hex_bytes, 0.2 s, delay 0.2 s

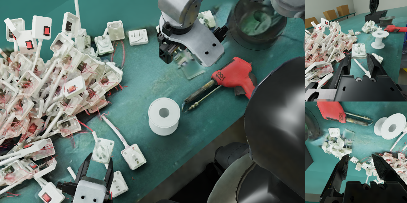R 41 631 332, 1 100 2, -66 2 -75, 55. L -107 679 119, 18 27 95, 95 19 -23, 34. Camera 770, -1 94 33, 100 1 0

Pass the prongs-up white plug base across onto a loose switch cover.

8177A483F8008008005637CE8057A48957DB79DB49
